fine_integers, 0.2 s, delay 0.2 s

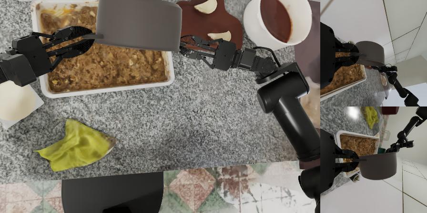R 550 -72 192, 32 88 -35, 92 -19 35, 10. L 528 187 247, 48 -86 -19, -82 -36 -44, 10. Camera 302 204 852, 9 -31 -95, -3 -95 31
55041,-7242,19219,-15662,-16213,-14296,1002,52843,18726,24739,15688,-15021,17107,953

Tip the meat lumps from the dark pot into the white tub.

55507,-6999,17161,-13479,-18100,-18108,0,51533,18859,21641,12808,-16573,21040,0
